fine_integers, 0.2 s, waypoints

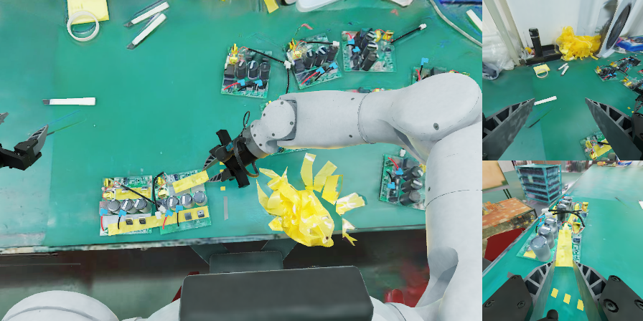R 293 88 47, -26 74 -62, 95 32 -1, 26. L 359 411 254, 78 -28 -56, -34 -94 0, 83. Camera 95 19 898, 26 -1 -97, -5 -100 0
29349,8820,4710,-13570,-18937,-6458,2565,35948,41064,25371,26032,-4629,13792,8260

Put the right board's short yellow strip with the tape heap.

30258,8260,6230,-13562,-18902,-6575,2040,35948,41064,25372,26032,-4629,13792,8260
